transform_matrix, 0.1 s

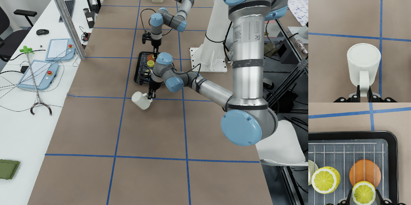R 398 31 60, 0 0 -100, -7 -100 0, 50. L 427 457 111, 26 4 -96, 7 -100 -2, 17. Camera 374 1111 1008, 2 -56 -83, -100 -3 0
right matrix: 0.997 -0.071 0.003 0.398 -0.071 -0.997 0.003 0.031 0.003 -0.003 -1.000 0.060; gripper: 0.050
left matrix: 0.961 0.074 0.265 0.427 0.065 -0.997 0.042 0.457 0.267 -0.023 -0.963 0.111; gripper: 0.017

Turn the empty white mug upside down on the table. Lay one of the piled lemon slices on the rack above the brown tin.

right matrix: 0.998 -0.068 0.002 0.397 -0.068 -0.998 0.000 0.030 0.002 -0.001 -1.000 0.055; gripper: 0.033
left matrix: 0.777 0.079 0.625 0.425 0.061 -0.997 0.050 0.451 0.627 -0.001 -0.779 0.084; gripper: 0.000
